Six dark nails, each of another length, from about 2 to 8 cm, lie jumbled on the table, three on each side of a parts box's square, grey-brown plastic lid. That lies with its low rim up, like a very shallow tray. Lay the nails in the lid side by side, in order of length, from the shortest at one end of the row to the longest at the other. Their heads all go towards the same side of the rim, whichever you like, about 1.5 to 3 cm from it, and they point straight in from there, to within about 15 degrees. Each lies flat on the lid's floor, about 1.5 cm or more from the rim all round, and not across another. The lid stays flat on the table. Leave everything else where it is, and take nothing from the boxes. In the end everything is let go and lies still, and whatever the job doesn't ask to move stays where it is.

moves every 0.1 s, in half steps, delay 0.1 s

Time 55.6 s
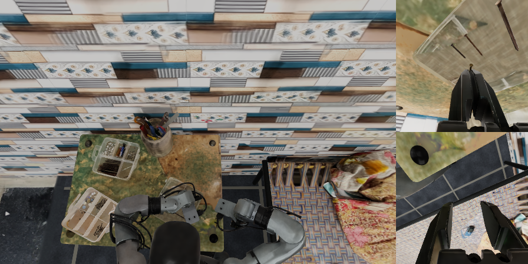C564 R533761284502600498546501589035e560695271 L487776313494598519407502464001e443724292

L513504512507468505500e543488509
L511510507507466507500
L512510501506472505500
L505506509507470507500
L505504509507472507500e542488501
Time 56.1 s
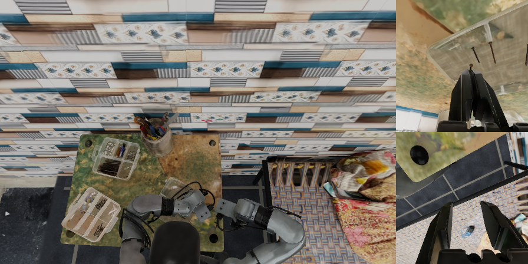C564 R533761284502600498546501589035e560695271 L490777315487597521418501442001e453724293

L509506507509472507500e546486501
L501506506507468509500
L501510506507462509500
L501504508507470507500
L499502510509468509500
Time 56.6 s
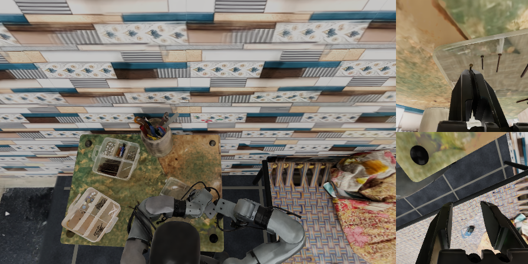C564 R533761284502600498546501589035e560695271 L493778315478595521433501425001e463723292

L497502506507464511500e548492487
L497502506507472507500e537490490
L491500507506484505500
L491500507504496504500
L495498507
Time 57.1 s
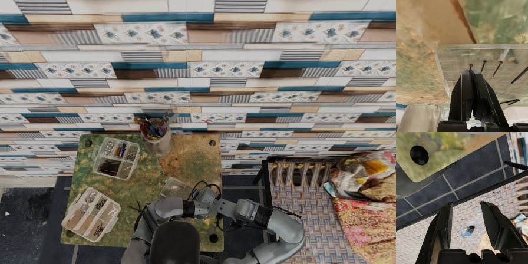C564 R533761284502600498546501589035e560695271 L493779315471594517449500414001e469723290

L499496508
L499496506
L499496506
hold
hold
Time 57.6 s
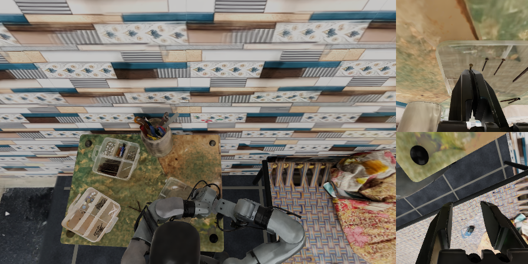C564 R533761284502600498546501589035e560695271 L492779316470594518449500414001e470723290

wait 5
L498506500
L498510500
L498512498
L498514498
L498512498
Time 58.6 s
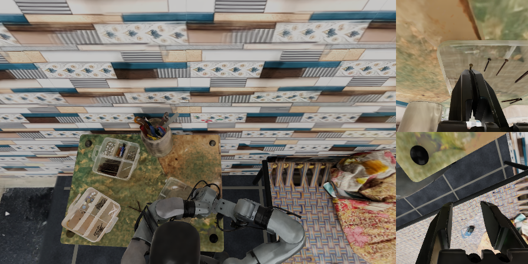C564 R533761284502600498546501589035e560695271 L492780317469593519448501414001e470723290

L498510498
L498506498500500500514e504492500
L498506496500500500509e504492500
L497506492496498500505
L499506494
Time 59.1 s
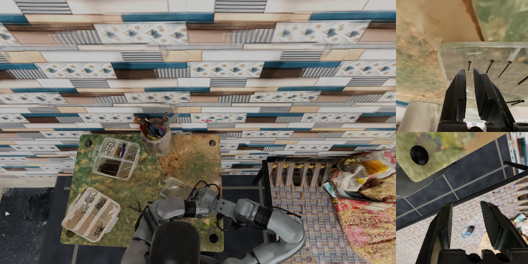C564 R533761284502600498546501589035e560695271 L492780317469593520448502415010e470723290

L500504496
hold
hold
L500486498
L500470500
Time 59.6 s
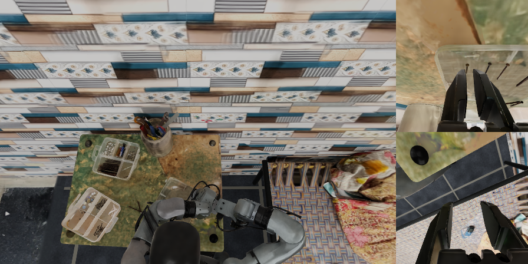C564 R533761284502600498546501589035e560695271 L492781316470593519448501414009e469722290

L474466495498498496506
L449472488497496492506
L434484480495496489500
L438490477495502489500
L436496479495502489500
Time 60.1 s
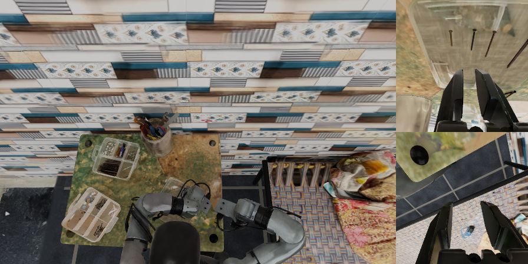C564 R533761284502600498546501589035e560695271 L481776315471594516451500413015e458718294

L434498476495502487500
L434498478497502488500
L447496484499502490500
L447496486497502488500
L441496485497502488500
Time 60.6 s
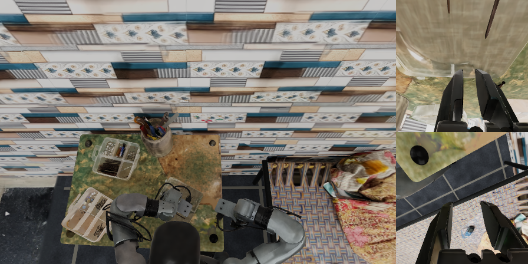C564 R533761284502600498546501589035e560695271 L464776311477596512453500412015e439717293

L457496489497502490500
L465496488497504488500
L453498489498502486500
L441498487498498486500
L455498487496502485500
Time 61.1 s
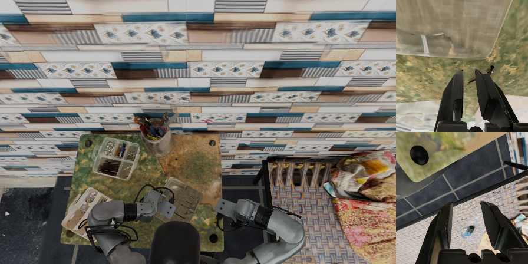C564 R533761284502600498546501589035e560695271 L449776308483598509456501410015e424714285

L479498492497502490500
L481498494497502490500
L477500493497500490500
L476500495497498490500
L484502496497500490500
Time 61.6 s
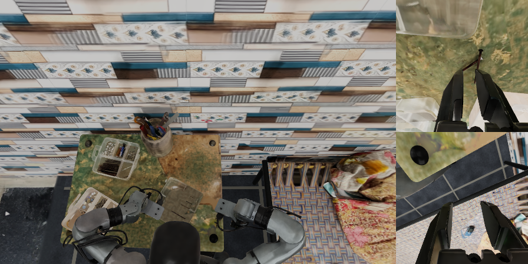C564 R533761284502600498546501589035e560695271 L441776307489599507457502410015e416711277

L486504498497498490500
L484504496497498492500
L490502499499498494500
L492500499499498494500
L492502499499498492500
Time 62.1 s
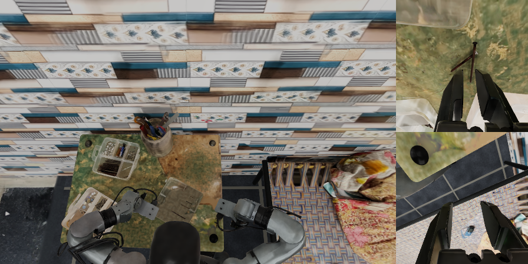C564 R533761284502600498546501589035e560695271 L437777306494600505457502410015e413709273

L488502499497496492500
L492502499499498494500
L494500499497496492500
L494502499497496490500
L494500501497496492500
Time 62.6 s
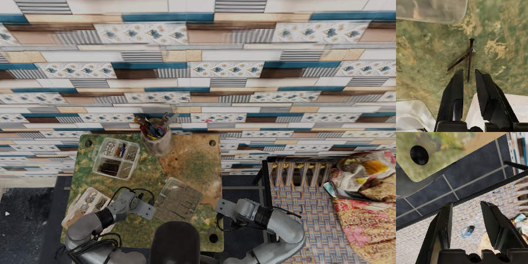C564 R533761284502600498546501589035e560695271 L435778305499600502458502409015e412709271

hold
hold
hold
hold
hold
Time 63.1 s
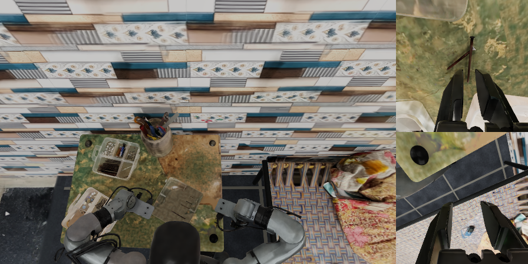C564 R533761284502600498546501589035e560695271 L435778306502600501459502409015e412709271

hold
hold
L498504500
L498508500
L498512500
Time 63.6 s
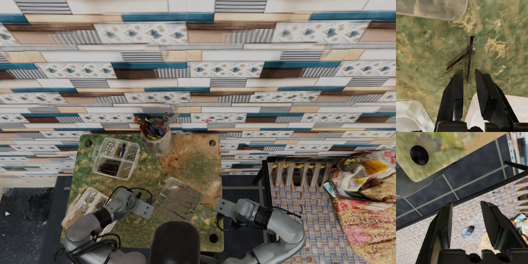C564 R533761284502600498546501589035e560695271 L434778306502600501460502408015e412709270

L498514500
L500510498
L500512498
L500514496
L498512496
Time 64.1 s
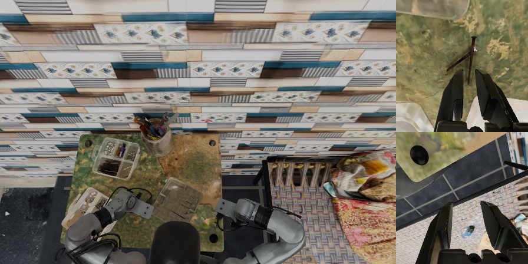C564 R533761284502600498546501589035e560695271 L435780306503600502460503408015e412709271

L498512496
L498516496
L498518496
L498518496
L498512496
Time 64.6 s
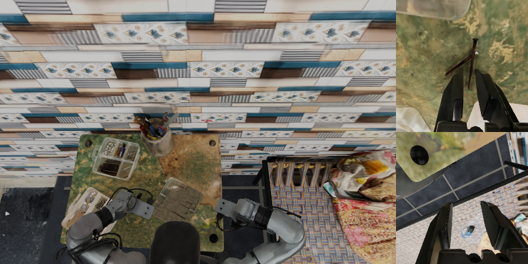C564 R533761284502600498546501589035e560695271 L435782306503600502461503408015e412711271

L498508496
L496504496
L496504496
L499504494
L496504496
L496504496
L500500500500500500500
